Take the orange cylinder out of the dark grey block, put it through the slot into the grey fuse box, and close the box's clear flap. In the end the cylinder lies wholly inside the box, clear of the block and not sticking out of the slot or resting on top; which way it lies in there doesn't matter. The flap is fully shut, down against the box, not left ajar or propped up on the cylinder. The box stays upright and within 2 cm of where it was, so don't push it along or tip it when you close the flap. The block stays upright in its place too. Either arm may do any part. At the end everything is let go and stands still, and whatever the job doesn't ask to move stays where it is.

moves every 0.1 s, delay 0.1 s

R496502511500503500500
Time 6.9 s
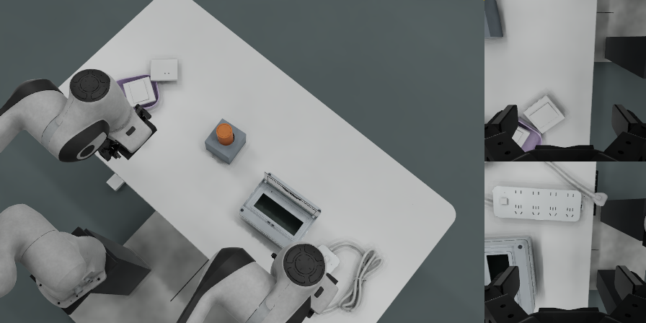C574 R522782266499600498435498424085e445721175 L429781347500600502434501425085e350722257

R493504521500505500500
R488507535500509500500
R483510546500511501500
R484512549499511502500
R485513551499511503500
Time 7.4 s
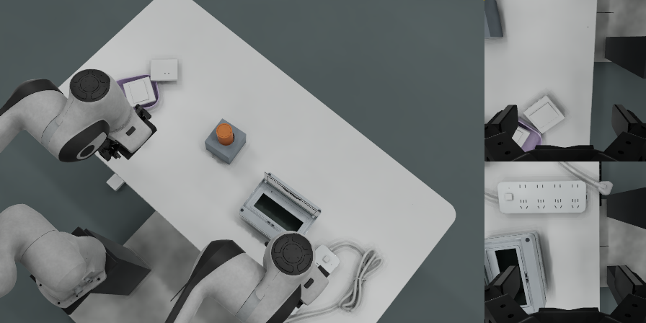C574 R518783273502600500429501430085e445721177 L429781347500600502434501425085e350722257

R486513553499511503500
R486513554499512504500
R484513555499512504500
R484512555499512504500
R484512555499512503500
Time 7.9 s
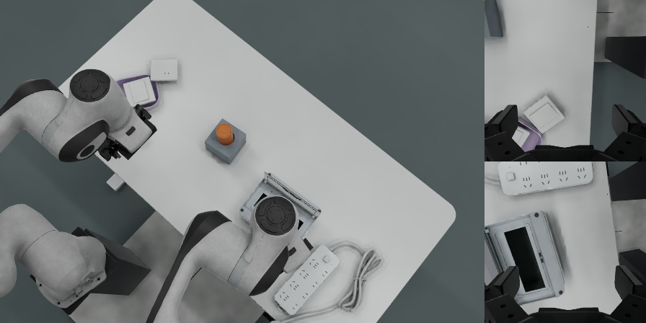C574 R513786289502600499419502441085e449717186 L429781347500600502434501425085e350722257

R483512555500512503500
R482513556500512503500
R482513555500512504500
R483513555500512504500
R483513555500512504500
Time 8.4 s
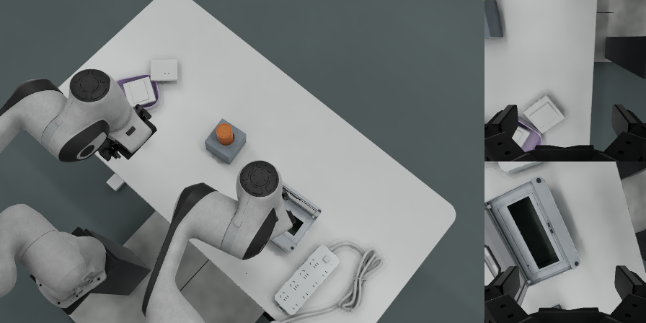C574 R507789306503600500412503453085e456714197 L429781347500600502434501425085e350722257

R483514555499512504500
R483514555499512504500
R484514555499512503500
R486514555499512502500
R488515554498512501500
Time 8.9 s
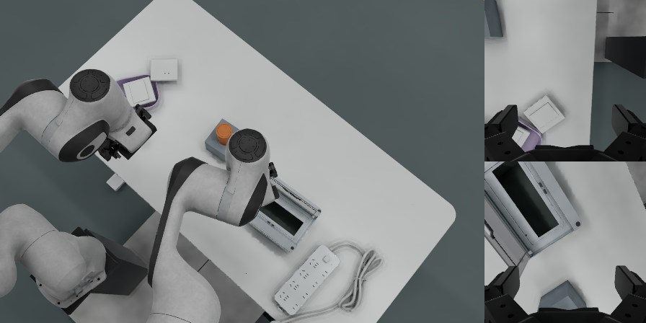C574 R499792323500600501405501468085e463713209 L429781347500600502434501425085e350722257

R488516555498512501500
R487517555498512501500
R487519555499511501500
R486521555499511501500
R487521551499510500500
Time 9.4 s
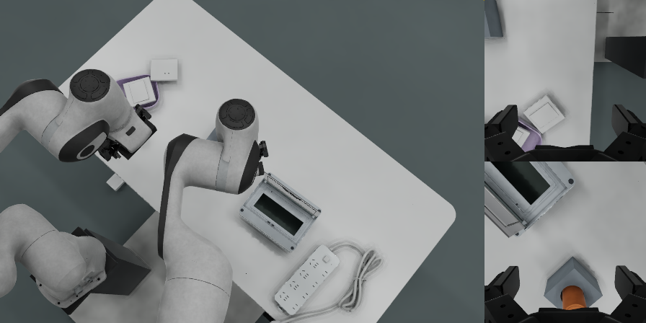C574 R494796340500600501401500483085e472715222 L429781347500600502434501425085e350722257

R487523551499511500500
R486524551499511500500
R488522545499510501500
R489522543499509501500
R491521539499508501500
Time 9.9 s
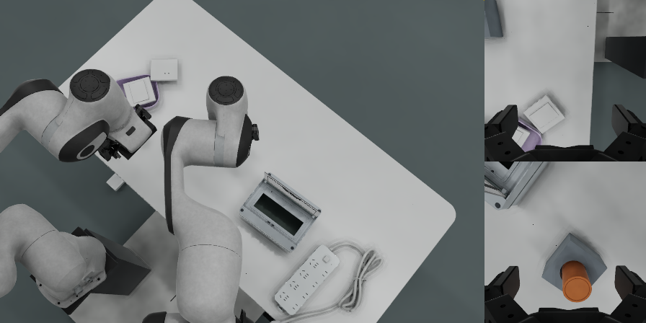C574 R489802354500600501400500497085e479720235 L429781347500600502434501425085e350722257

R493520535499507500500
R494518530499506500500
R496515525499505499500
R497513521499504499500
R498512518499503499500
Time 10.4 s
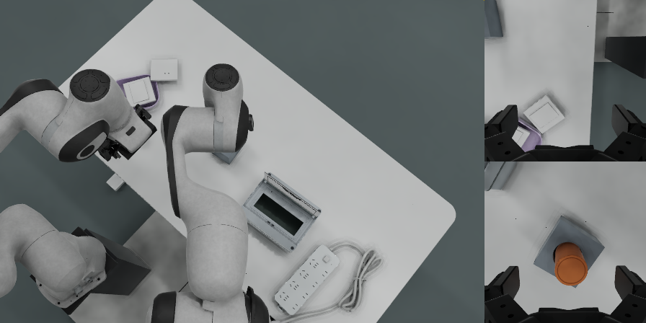C574 R486807363499600501400499505085e482725244 L429781347500600502434501425085e350722257

R498512516498503499500
R499512515498503499500
R499512515498503499500
R499512514498503499500
R499511512498502499500
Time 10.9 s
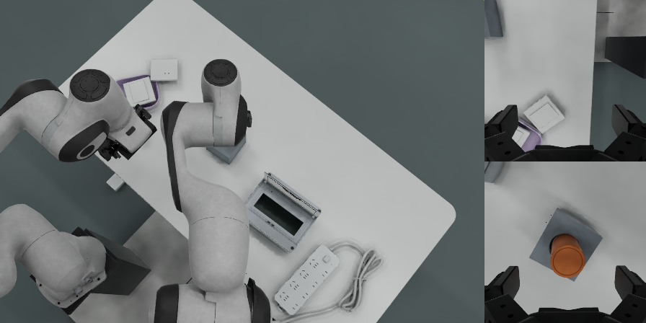C574 R485809367499600502400499508085e483728247 L429781347500600502434501425085e350722257

R500509509
R501508507
R502507506
R502507505
R501507505498501498500
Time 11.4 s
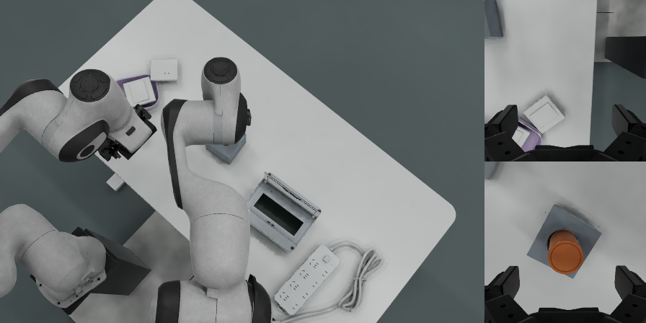C574 R485809369498600502400498509085e483729249 L429781347500600502434501425085e350722257

R500507504
R499505503
R500502502
hold
R502498499
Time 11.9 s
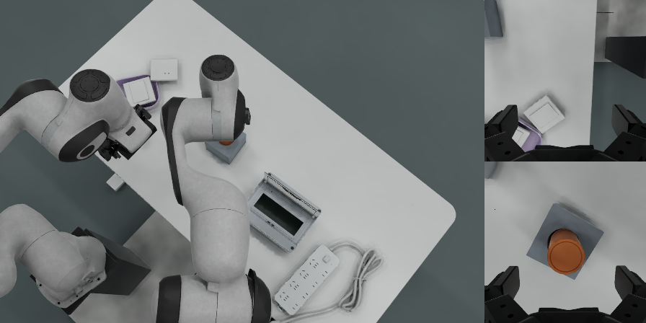C574 R484812370500600500400500510085e483731251 L429781347500600502434501425085e350722257

R501498499
R500498498
R500499498
R500499498
R500499498
R500499498
R500499498
R500499498
R500499498
R500499498
R500499498
R500499498
R500499498
R500499498
R500500498
R500501498
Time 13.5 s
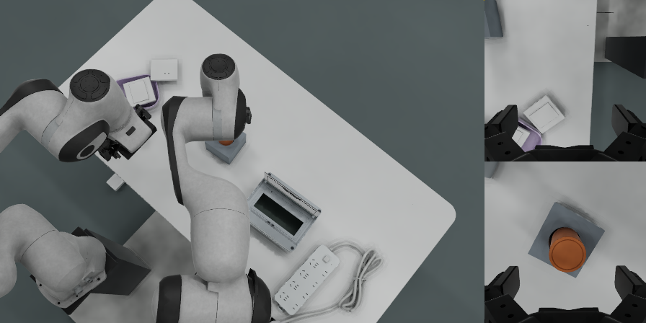C574 R485811370500600500401500510085e483731251 L429781347500600502434501425085e350722257

R500501498
R500501498
R499510498
R498519498
R498527499
R499531502
R501526504
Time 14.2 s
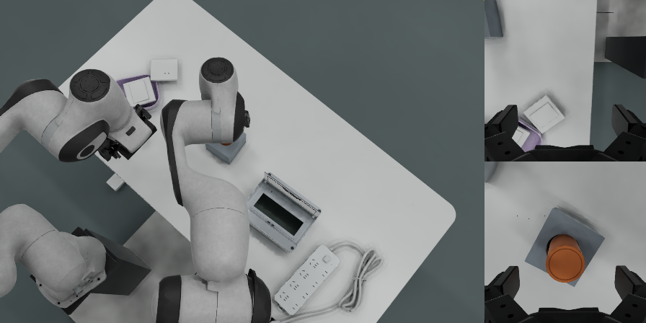C574 R484815369500600498400500509085e483731251 L429781347500600502434501425085e350722257

R502524506
R502522507
R501521509
R501520509
R500518510
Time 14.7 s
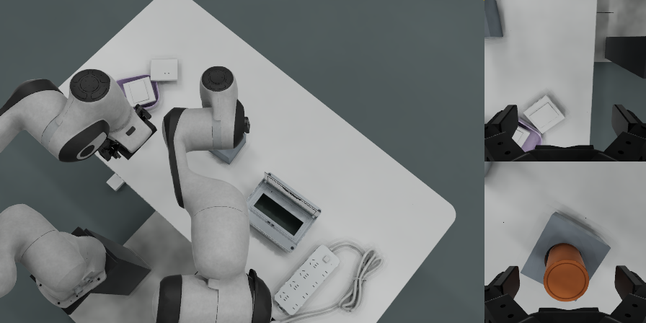C574 R484822367500600498400500509085e484731251 L429781347500600502434501425085e350722257

R500518511
R500517511
R500518511
R500517511
R500514511
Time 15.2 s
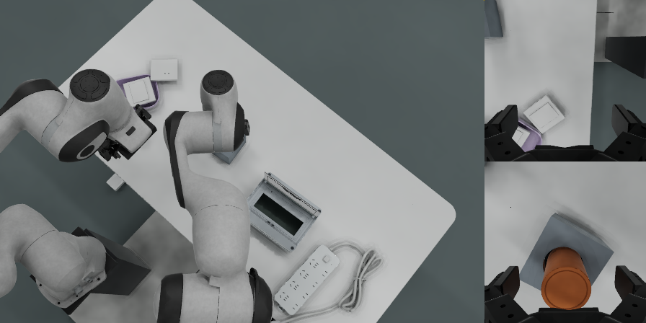C574 R484826367500600498400500509085e484731252 L429781347500600502434501425085e350722257

R500511511
R500509512
R500508512
R500508510
R500506508
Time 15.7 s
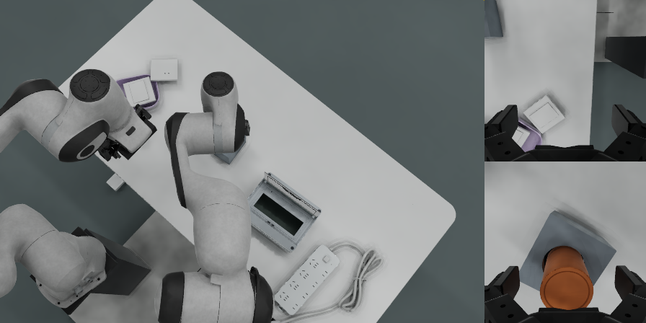C574 R484828368500600500400500510085e484732252 L429781347500600502434501425085e350722257

R500502506
R500499505
R500496504
R500497502
hold
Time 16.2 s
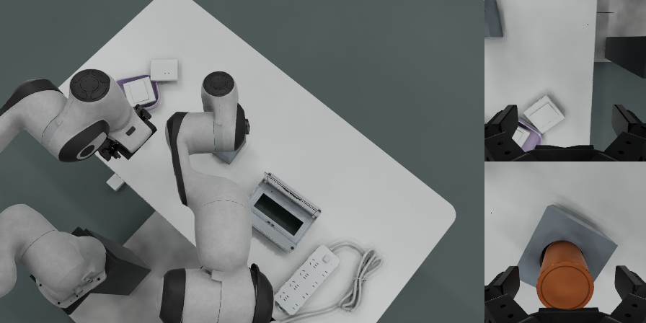C574 R484829370500600501401500510085e485733254 L429781347500600502434501425085e350722257

hold
R500500498
R500500498
R500500498
hold
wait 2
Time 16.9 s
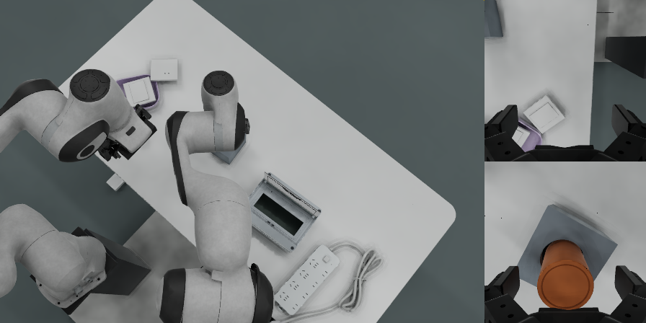C574 R484829370500600500401500510085e485733254 L429781347500600502434501425085e350722257

hold
R500500500500499500460
R500500500500500500460
R500500500500500500460
R500500500500500500460
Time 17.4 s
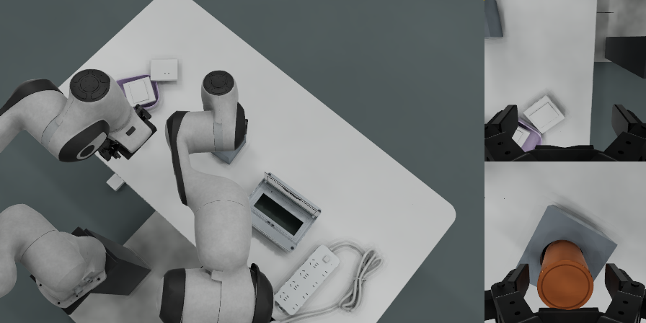C574 R484829370500600500401500510060e485733254 L429781347500600502434501425085e350722257

R500500500500500500460
R500500500500500500460
R500500500500500500460
R500500500500500500460
hold
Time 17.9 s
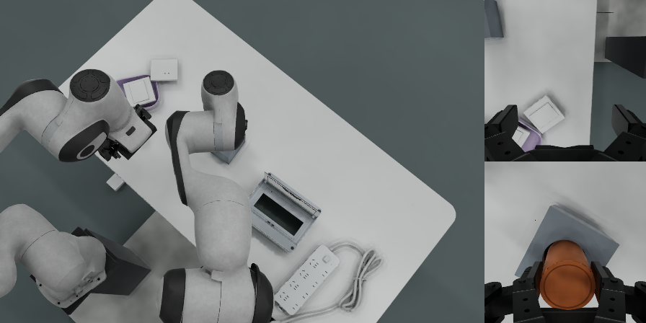C574 R484829370500600500401500510043e485733254 L429781347500600502434501425085e350722257

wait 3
R500494500
R500487500
R500479500
R500472499501501500490
R500460492502504500490
R499449484503507499490
R499452468504510499490
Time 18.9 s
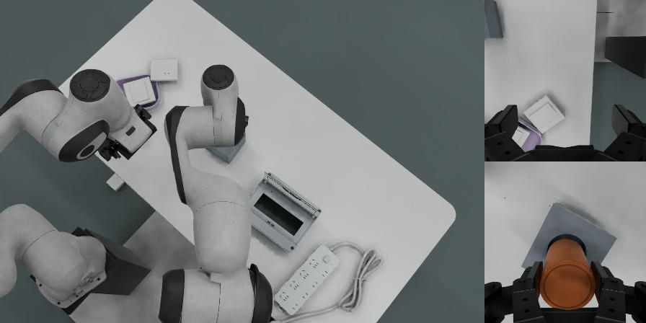C574 R485823371501600500401501512043e484732253 L429781347500600502434501425085e350722257

R499460454504511500490
R500472442504511500490
R501486447502508501490
R505494445503508500490
R507500444504509501490
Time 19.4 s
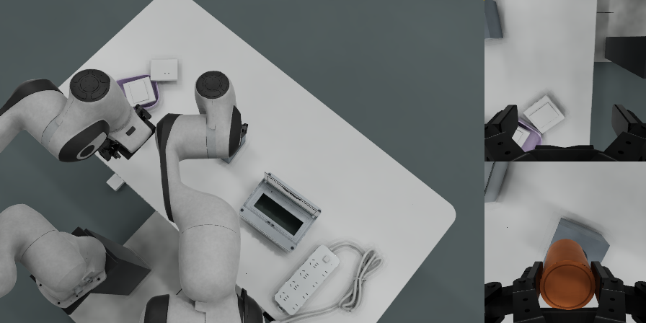C574 R485810361504600503402503522043e479723241 L429781347500600502434501425085e350722257

R508502441505511500490
R507502449505509500490
R512500447505509500490
R516499447506510500490
R521500444506511500490
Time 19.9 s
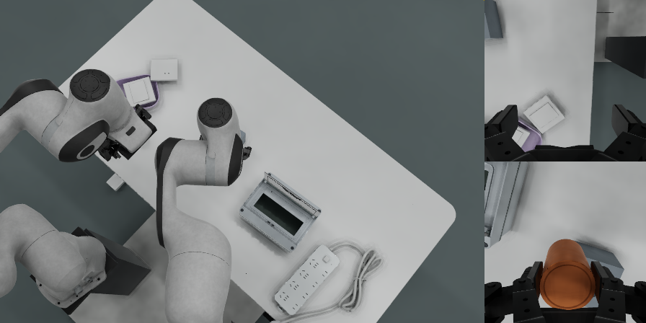C574 R488810347505600505405503530043e474717228 L429781347500600502434501425085e350722257

R518500452506509500490
R522501453506509499490
R526501455506509499490
R532502454506510500490
R526502460505508500490
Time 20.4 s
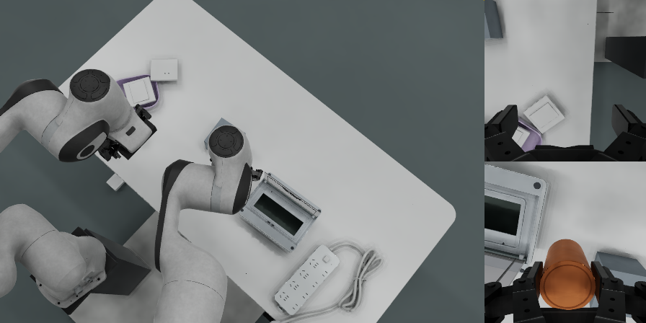C574 R496809334507599508409503540043e469714216 L429781347500600502434501425085e350722257

R529502461505508500490
R530502461506507500490
R534502460506508500490
R527503464506506500490
R526504465506506500490
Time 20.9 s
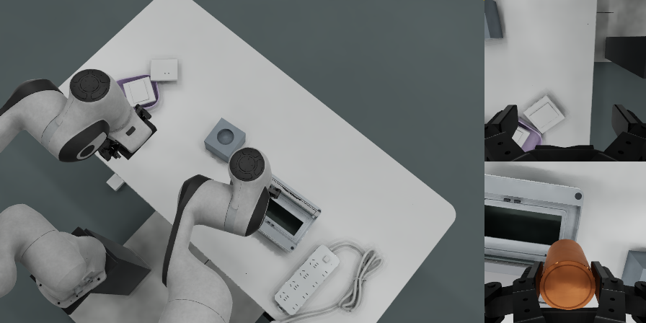C574 R509809325509599510413503550043e466713210 L429781347500600502434501425085e350722257

R523504467506506500490
R521505468505506499490
R519505470505505499490
R516505473505504500490
R511507477505503500490
